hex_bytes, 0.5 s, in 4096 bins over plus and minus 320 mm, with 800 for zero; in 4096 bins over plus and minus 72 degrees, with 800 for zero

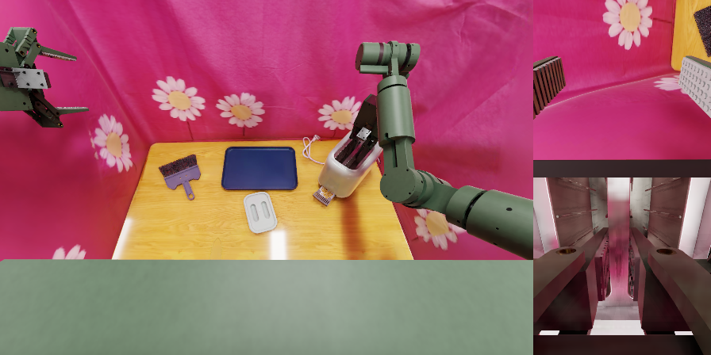R 324 604 487, 3 100 3, -73 0 68, 12. L -389 273 397, 2 62 78, -2 78 -62, 85. Camera 745, 0 85 53, 100 0 0

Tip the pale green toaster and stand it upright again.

7F68018237FB836802FFF800800800800800800000
